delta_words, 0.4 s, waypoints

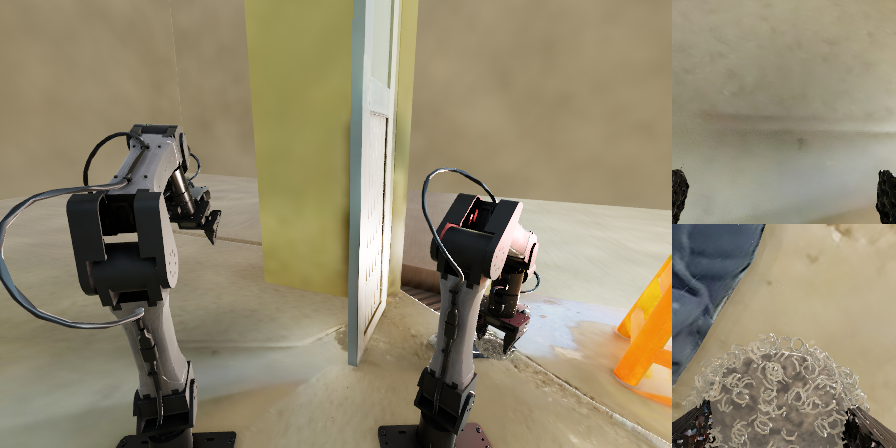R 380 457 608, 0 100 -1, 62 0 -79, 54. L -321 241 668, -3 89 45, 100 0 5, 94. Camera 540, 1 28 96, 100 -3 0

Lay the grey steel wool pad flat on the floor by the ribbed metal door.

R left 145 up 1 away 86 tipnear 1 cw 32 close 16 L right 0
